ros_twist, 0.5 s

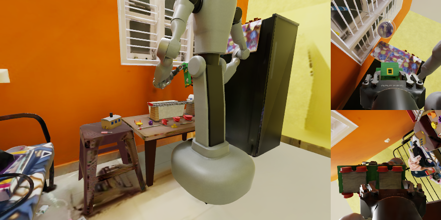R 180 -5 372, 12 98 19, -48 22 -85, 71. L 247 22 487, 20 -90 39, -87 3 50, 48. Camera -814 885 450, 81 -53 -25, -54 -84 1

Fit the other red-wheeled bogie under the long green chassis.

right_twist: {linear: {x: -0.005, y: -0.034, z: -0.006}, angular: {x: -0.01, y: 0.00, z: 0.00}}
right_gripper: {position: 0.072}
left_twist: {linear: {x: 0.000, y: 0.000, z: 0.000}, angular: {x: 0.00, y: 0.00, z: 0.00}}
left_gripper: {position: 0.003}
